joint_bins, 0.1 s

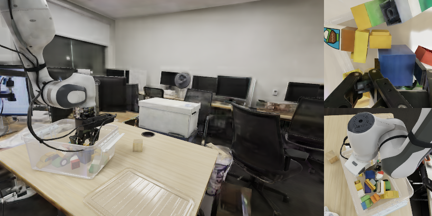R joints -6 16 12 -144 -8 161 -84, 455 56 51, 0 0 -100, -99 -16 0, 51. Camera 123 -577 433, 80 56 -24, 59 -81 7

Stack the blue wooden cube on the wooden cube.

128 128 128 128 128 128 128 33
